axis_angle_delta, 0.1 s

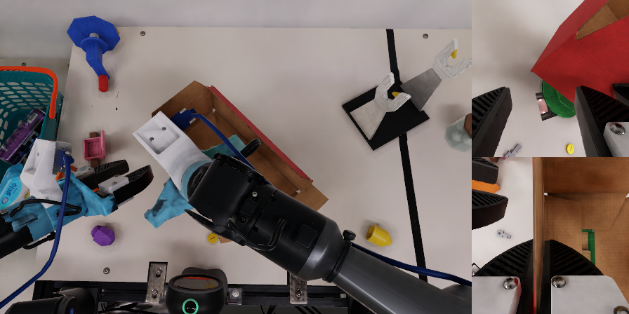R 231 56 178, 30 32 -90, 71 -71 -2, 3. L 241 152 147, 56 -62 -54, -30 -77 57, 60. Camera 110 -32 700, 27 1 -96, 1 -100 -1

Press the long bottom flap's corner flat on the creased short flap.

right position: 0.1 0.1 0.1; rotation: 0.72 -0.68 0.11 0.5; gripper: 0.0
left position: 0.0 0.0 0.0; rotation: 0.56 -0.61 -0.56 0.1; gripper: 6.0
